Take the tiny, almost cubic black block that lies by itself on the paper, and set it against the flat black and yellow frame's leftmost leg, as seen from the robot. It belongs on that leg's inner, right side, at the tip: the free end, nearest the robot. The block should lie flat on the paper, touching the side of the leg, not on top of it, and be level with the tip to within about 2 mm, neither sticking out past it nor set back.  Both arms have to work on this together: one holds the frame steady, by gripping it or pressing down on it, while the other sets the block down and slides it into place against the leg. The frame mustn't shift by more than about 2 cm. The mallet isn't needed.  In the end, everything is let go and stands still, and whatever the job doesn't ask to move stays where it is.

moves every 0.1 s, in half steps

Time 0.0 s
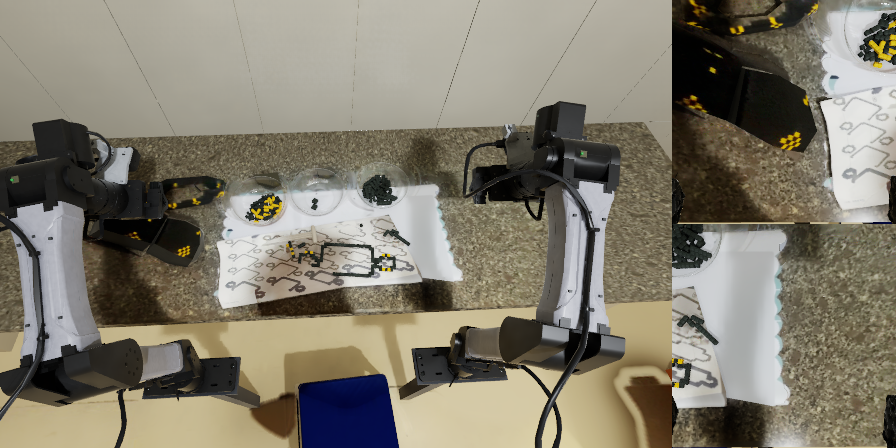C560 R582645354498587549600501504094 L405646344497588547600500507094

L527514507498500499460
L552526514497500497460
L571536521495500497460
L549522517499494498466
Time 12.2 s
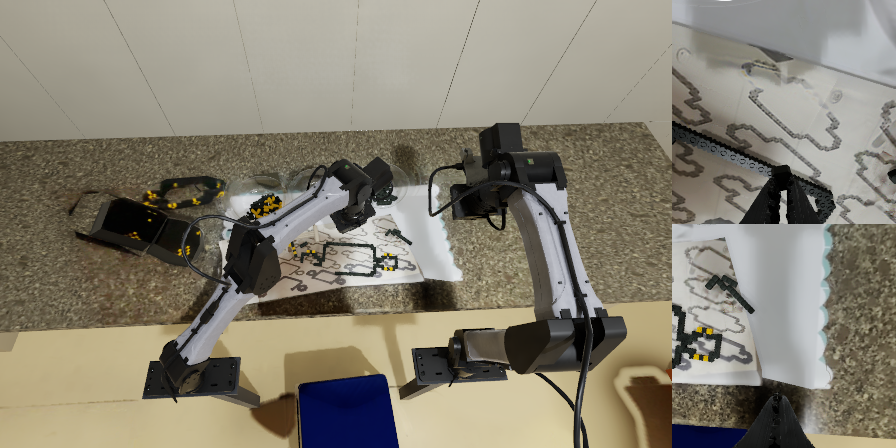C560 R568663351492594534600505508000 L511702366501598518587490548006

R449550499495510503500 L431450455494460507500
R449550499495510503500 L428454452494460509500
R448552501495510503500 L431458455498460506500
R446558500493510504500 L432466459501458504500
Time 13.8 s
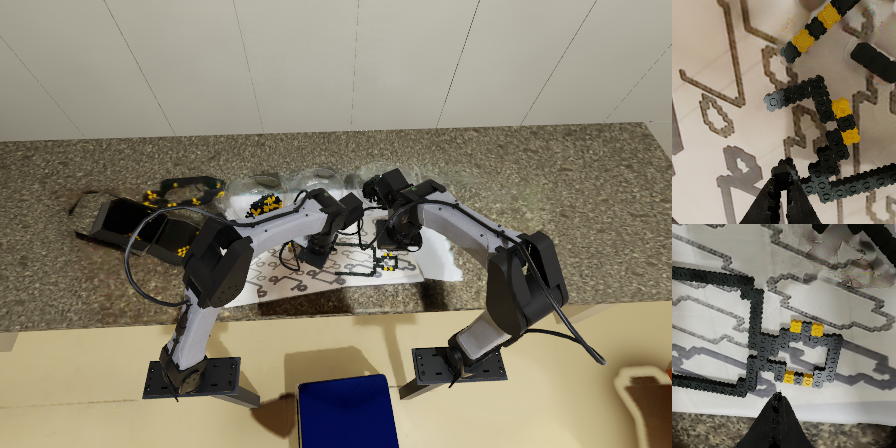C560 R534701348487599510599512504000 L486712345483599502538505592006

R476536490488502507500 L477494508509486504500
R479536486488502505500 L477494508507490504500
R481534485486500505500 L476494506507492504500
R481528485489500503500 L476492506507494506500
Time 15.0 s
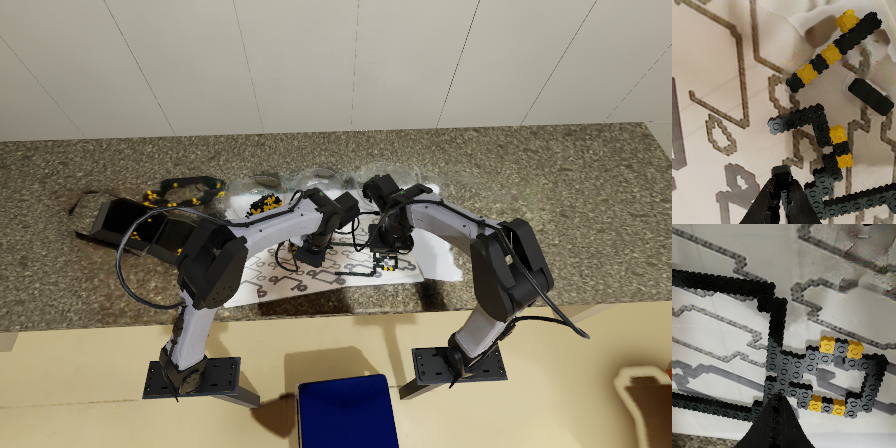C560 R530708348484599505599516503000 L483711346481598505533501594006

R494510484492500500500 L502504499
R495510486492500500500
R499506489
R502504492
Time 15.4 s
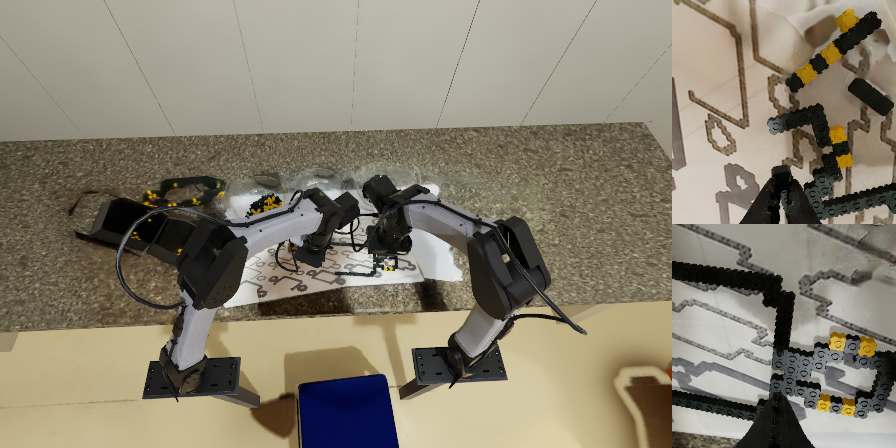C560 R529709347484599502599516502000 L483711346481598505533501594006

R501502496
R503500497
R503500497
R503500497
L501502498498500499506
hold
R503500497
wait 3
R503516497 L499508498
R503528497 L497512497498498499500
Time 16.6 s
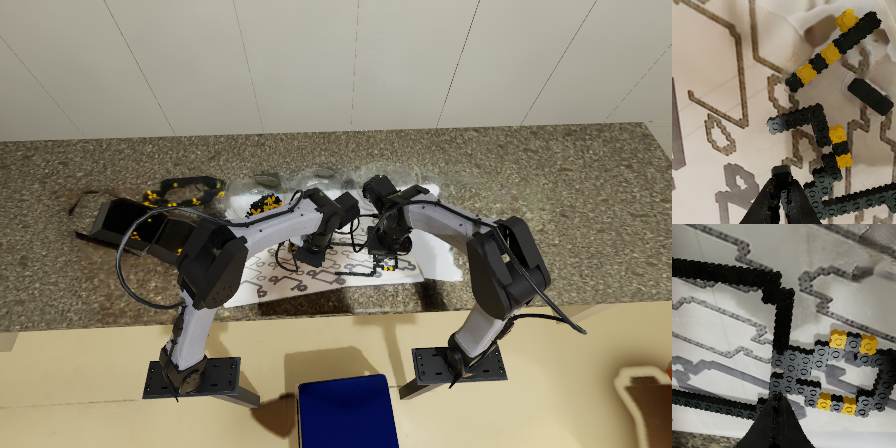C560 R530710346484599501599516502000 L483711346481598505533501594006

R500528500 L495512497
R495526511 L495518497
R489520518507500504500 L494520498
R489514518509500504500 L494516500
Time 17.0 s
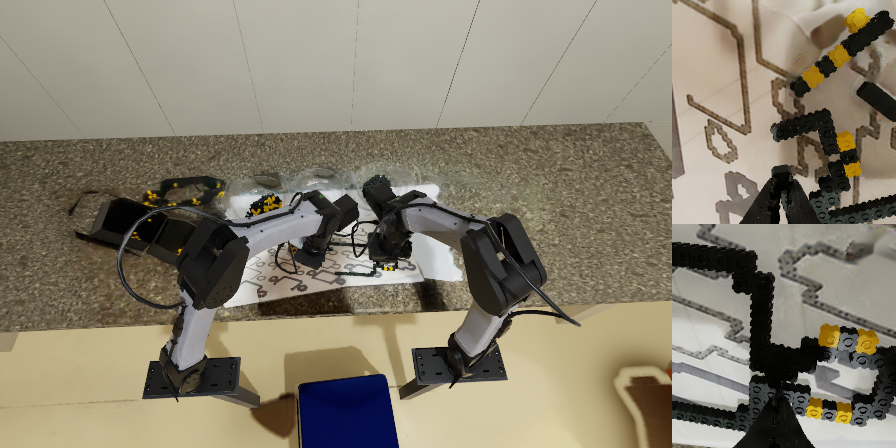C560 R531714344486599498599514501000 L483713345481598505533502594006

R489512518509500504500 L496518501500496500500
R489512518509500504500 L495520503
R489510518509500504500 L495518503
R489512518507500504500 L493518502
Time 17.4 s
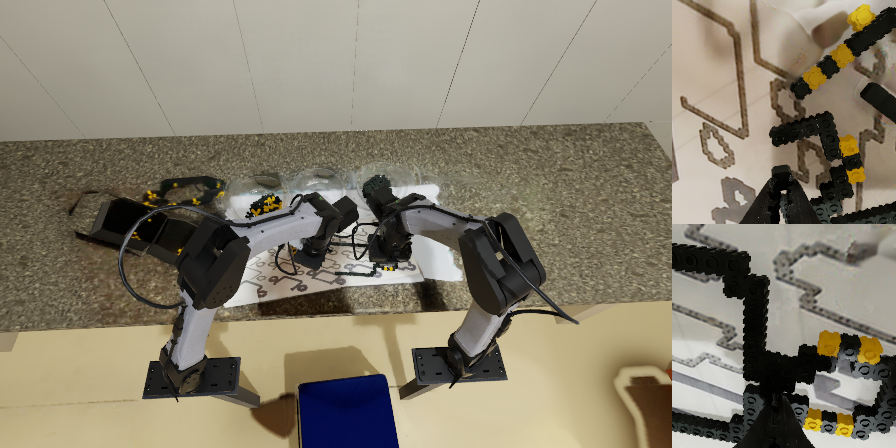C560 R531716344485599499599515501000 L483714345482598506533501594006

R489512518507500504500 L493520502
R489516518507500504500 L491522502
R490520516507500504500 L491522502
R490518516507500504500 L491518502
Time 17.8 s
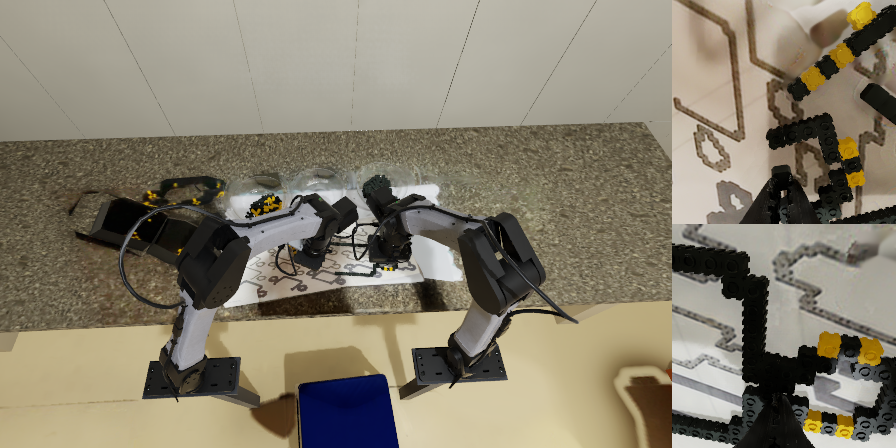C560 R531717344485599499599515501000 L483715346482598506533500595006

R490518516505500503500 L491518502
R490516516505500503500 L492516500
R492516516505500503500 L492516500497496503500
R490516516505500503500 L490516499497496503500
R490516516505500503500 L492516500
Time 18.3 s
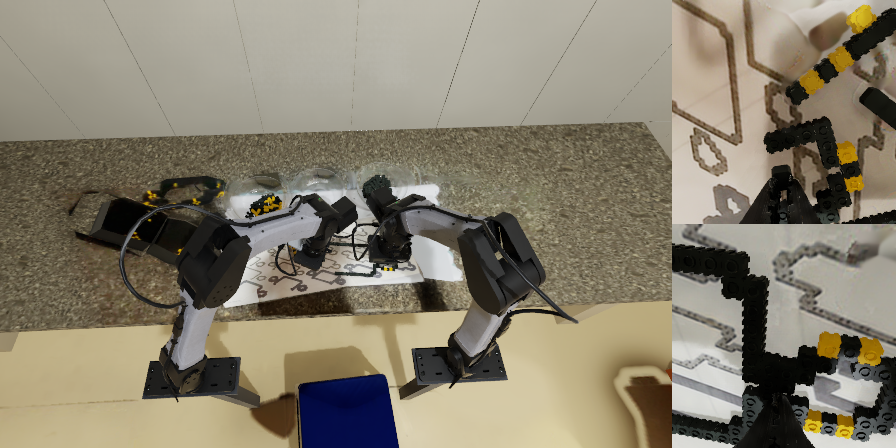C560 R531717344485599499599515501000 L483716346482598506532500595006

R492516516505500503500 L494514498
R492516516505500503500 L498508499
R490516516505500503500
R490516516505500503500
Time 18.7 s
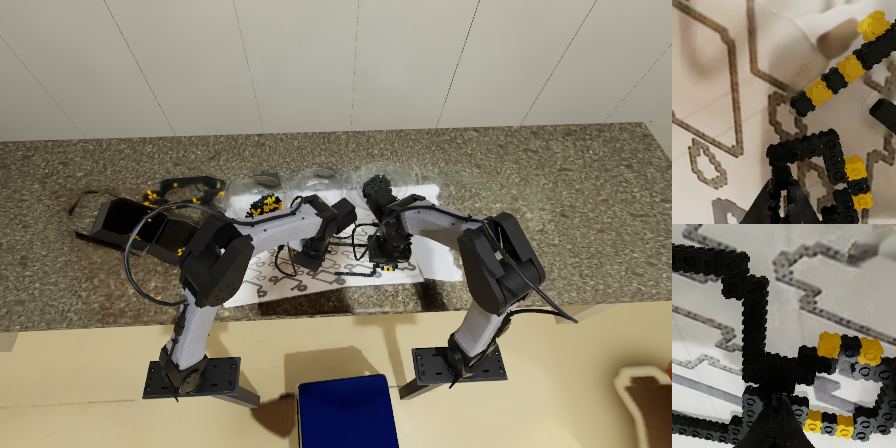C560 R531717344485599499599515501000 L482718346481598505531502595006

R490516516505500503500
R490516516505500503500
R492516516505500503500
R492516516505500503500 L498498499
R490516516505500503500 L496498501
R490516516505500503500 L493498504500498500500
R492516516505500503500 L490498506
R492516516505500503500 L492498506
R492516516505500503500 L495498503
R492516514505500503500 L498498499
R492516514505500503500 L501498496
R492516516505500503500
R492516514505500503500
R492516514505500503500
R492516514505500503500
R492516514505500503500
R492516514505500503500
R492516514505500503500
R492516514505500503500
R492516514505500503500
R492516514506500502500
R492516514506500502500
R492516514505500503500
R492516514505500503500
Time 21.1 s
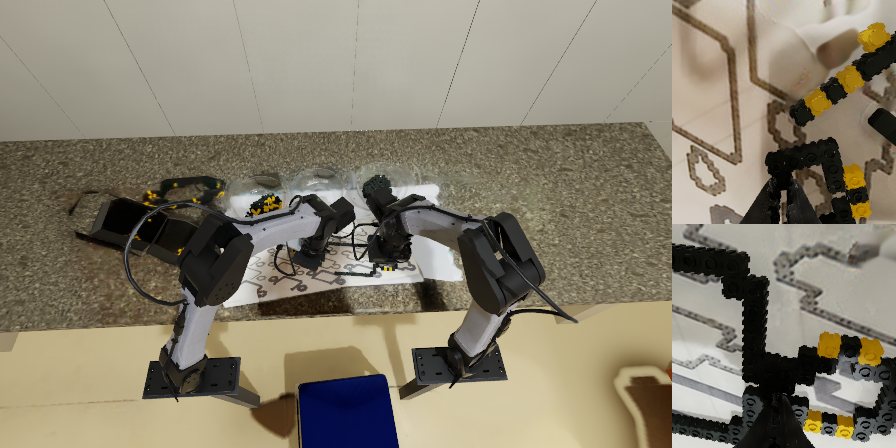C560 R531717344485599499599515501000 L481718346481598504529502596006

R492516514506500502500 L500496500500500500514
R492516514506500502500 L500496500500500500513
R492516514506500502500 L500496500500500500508
R492516514505500503500
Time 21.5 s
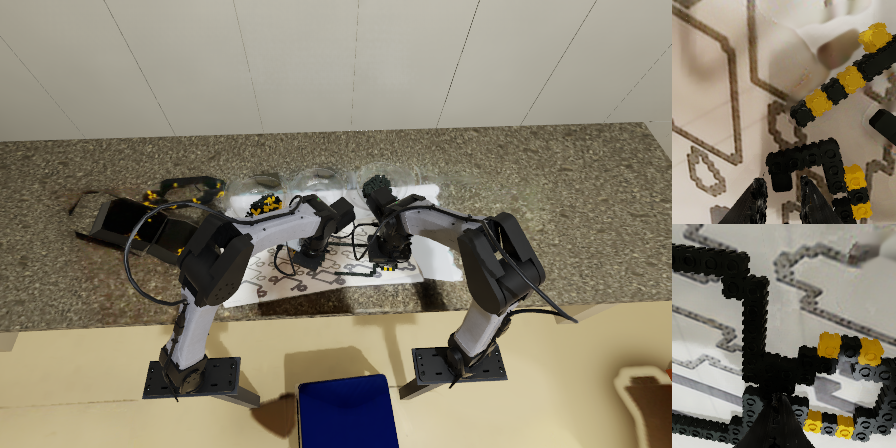C560 R531717344485599499599515501000 L481718346481598504529502596018

R492516514505500503500
R492516514506500502500
R492516514506500502500
R492516514506500502500
R492516514506500502500
R492516514505500503500
R492516514506500502500
R492516514506500502500
R492516514506500502500
R492516514505500503500
R492516514505500503500
R492516514506500502500 L501498502
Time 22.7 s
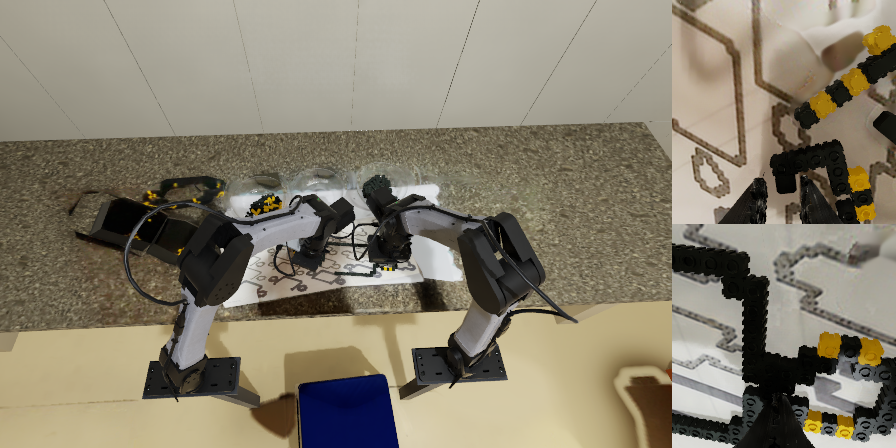C560 R531717344485599499599515501000 L481718346480598504529502596018

R492516514506500502500 L501498502
R492516514506500502500 L503498503
R492516514506500502500 L503498503
R496504509502500501500 L507482504503502495500
R499494502500500500500 L509466504508502492500
R499450502 L516432508516504486500
R499408504 L520406509522504479500
R497412505 L514428508517502484500
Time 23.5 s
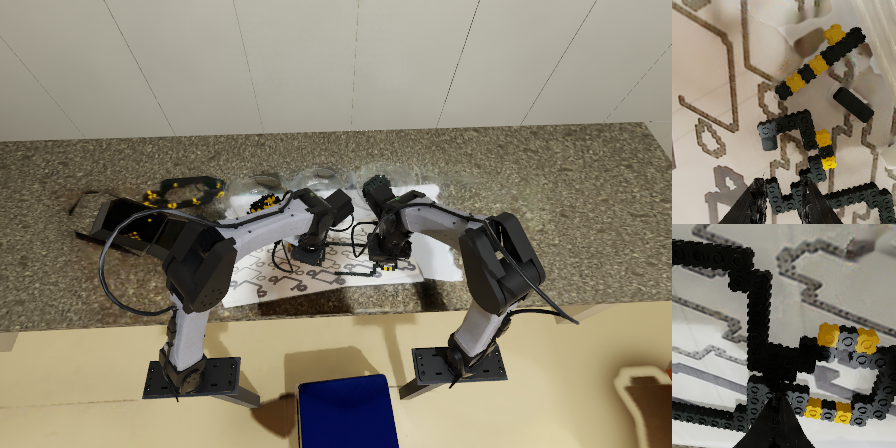C560 R530713345486599497599514501000 L483707348488599512529492595018

R498426506 L510462503510502492500
R503452497 L504498499
R503462497 L504512499
R499462504505500503500 L504512499
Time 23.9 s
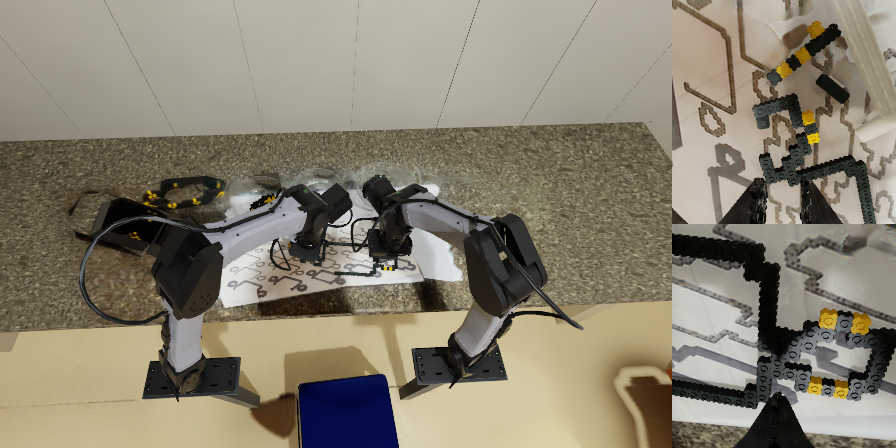C560 R531710344486599496599514501000 L483703348491599514529489595018

R498462506507500504500 L504512501
R498466508507500504500 L504512501
R498476508505500503500 L501512502
R499490504 L501512504
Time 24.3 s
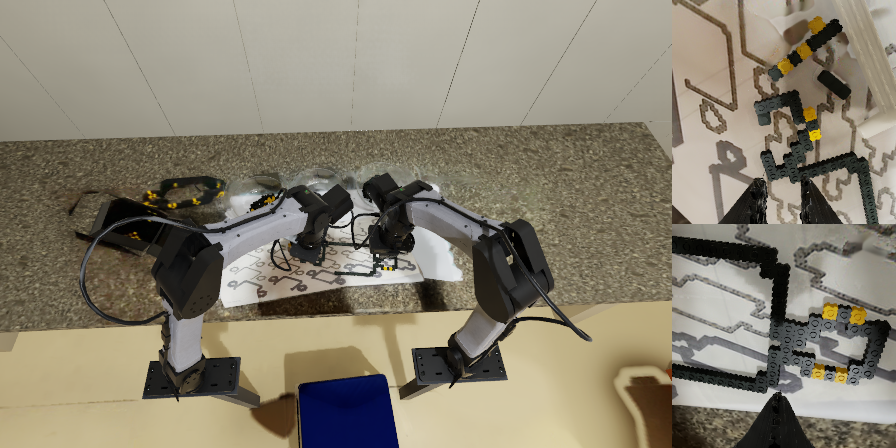C560 R530706345485599499599515501000 L483703347491599514530489595018

R501500502 L501510504
L501512504
L501510502
L501506502
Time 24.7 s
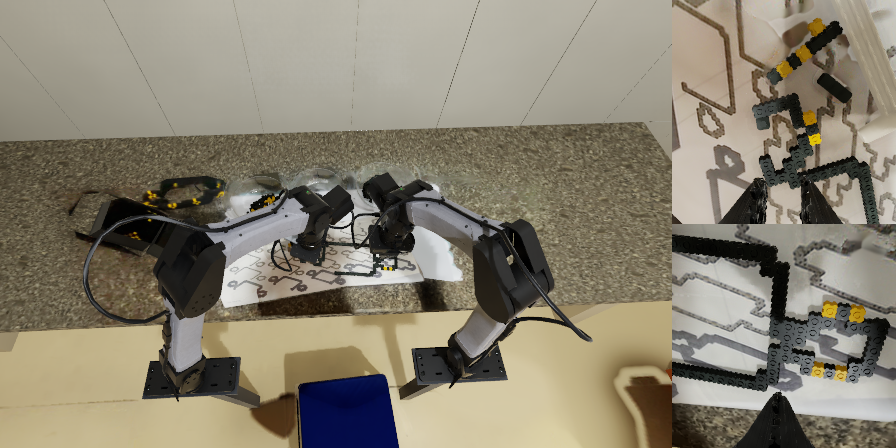C560 R530705345485599499599515501000 L483704348490598514530489595018

hold
hold
hold
hold
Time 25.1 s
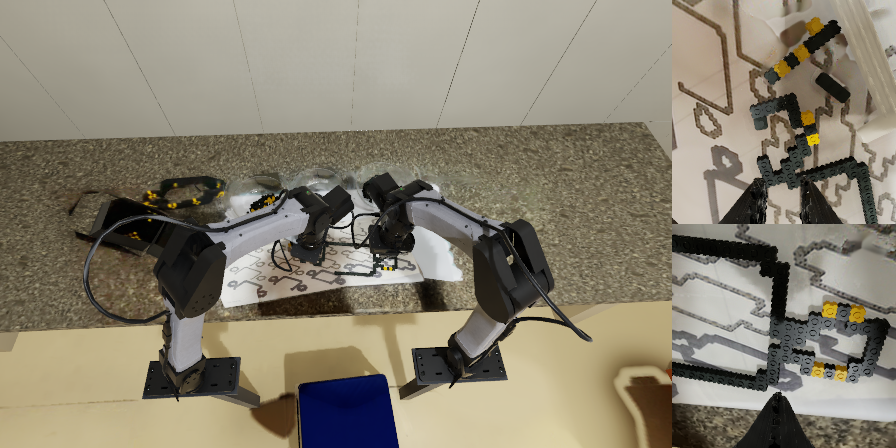C560 R530705345485599499599515501000 L484705348490598515530489595018

hold
hold
hold
hold
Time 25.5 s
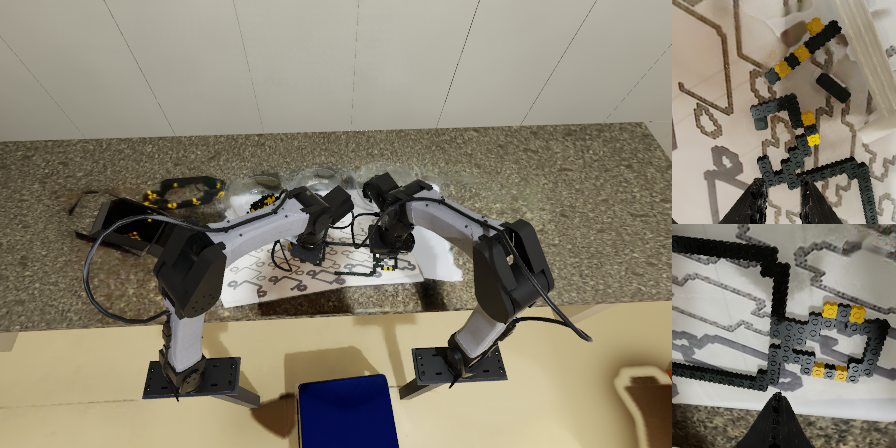C560 R530705345485599499599515501000 L484705348490598515530489595018

hold
hold
hold
hold
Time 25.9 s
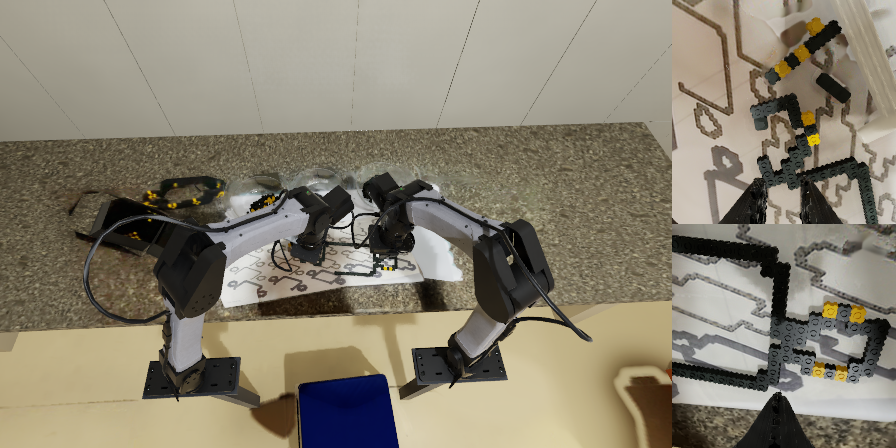C560 R530705345485599499599515501000 L484705348490598515530489595018

hold
hold
hold
hold
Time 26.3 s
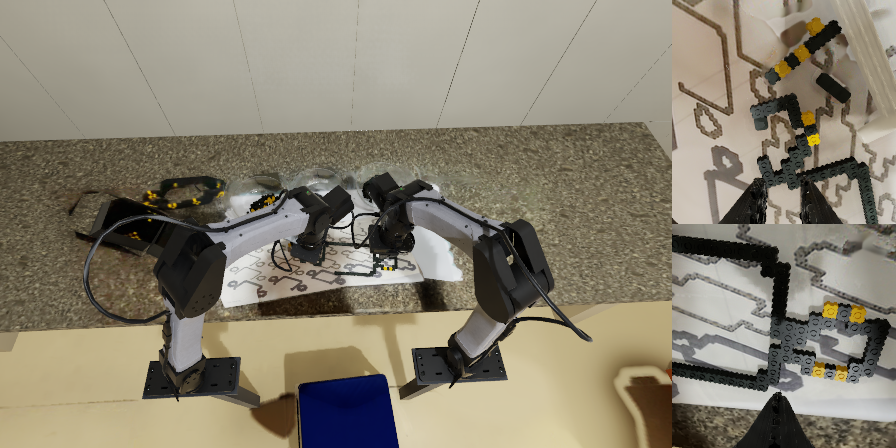C560 R530705345485599499599515501000 L484705348490598515530489595018

done
